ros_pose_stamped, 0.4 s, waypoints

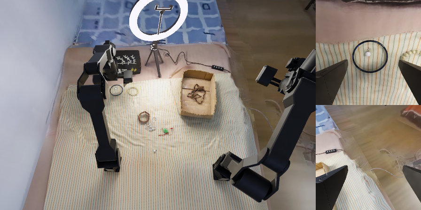R 271 -387 301, 63 -36 -69, -47 -88 3, 86. L 384 283 40, 2 -1 -100, 16 -99 1, 80. Camera -138 40 831, 47 2 -88, 7 -100 2
right_pose: {position: {x: 0.2711, y: -0.3865, z: 0.3010}, orientation: {x: 0.892, y: -0.219, z: 0.380, w: 0.108}}
right_gripper: {position: 0.0860}
left_pose: {position: {x: 0.3841, y: 0.2833, z: 0.0402}, orientation: {x: 0.997, y: 0.078, z: 0.007, w: 0.005}}
left_gripper: {position: 0.0800}

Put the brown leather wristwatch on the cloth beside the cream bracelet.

right_pose: {position: {x: 0.2709, y: -0.3865, z: 0.3011}, orientation: {x: 0.892, y: -0.219, z: 0.380, w: 0.108}}
left_pose: {position: {x: 0.2908, y: 0.1536, z: 0.0611}, orientation: {x: 0.986, y: 0.165, z: 0.001, w: 0.011}}
left_gripper: {position: 0.0805}
